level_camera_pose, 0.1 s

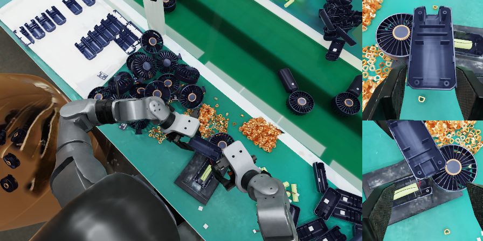R 115 581 86, -35 78 52, 84 1 55, 68. L 42 609 143, 67 65 -35, -45 -1 -89, 43. Camera 708, 0 95 33, 100 0 0
R529645272465578552584501555068 L510652286567565465455499411043

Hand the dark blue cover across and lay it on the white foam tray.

R529645272465578552584501555070 L506649293573562472465499406000
